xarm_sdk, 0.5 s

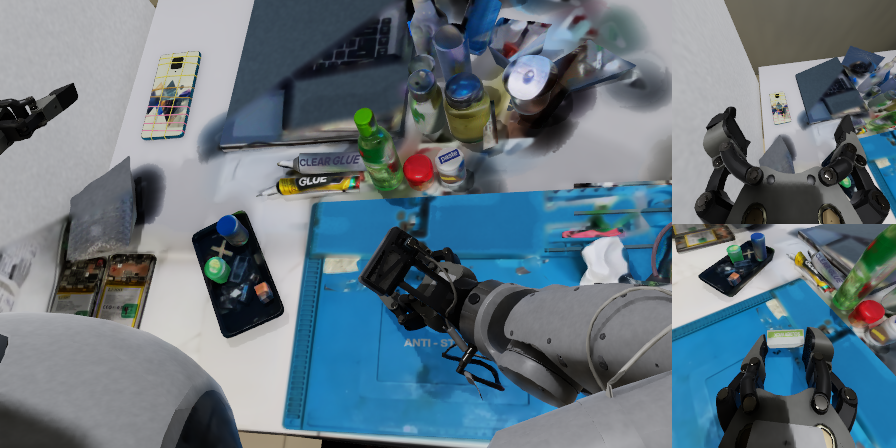R 315 -146 39, 45 80 -41, 88 -47 5, 50. L 459 260 273, 93 -17 -34, -17 -99 3, 121. Camera 16 -337 820, 40 30 -86, 13 -95 -27
right.set_servo_cartesian([314.6, -146.0, 38.7, 173.3, -65.5, 68.2])
right.set_gripper_position(356)
left.set_servo_cartesian([458.9, 259.7, 272.9, 175.5, -70.1, -5.4])
left.set_gripper_position(850)

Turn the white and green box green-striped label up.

right.set_servo_cartesian([316.6, -145.9, 32.8, 172.8, -66.1, 68.6])
right.set_gripper_position(471)
left.set_servo_cartesian([458.9, 259.8, 272.9, 175.6, -70.0, -5.4])
